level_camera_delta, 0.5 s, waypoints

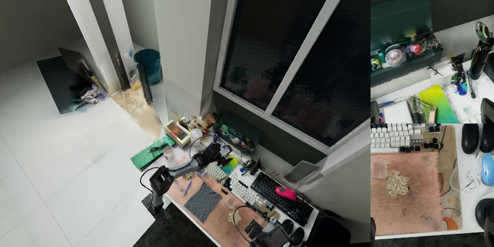R 355 984 85, 34 88 34, 71 -1 -70, 98. L 267 1063 535, 79 44 42, 45 4 -89, 88. Camera 1301, 0 81 59, 100 0 0

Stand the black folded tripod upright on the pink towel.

L629573438508518470495
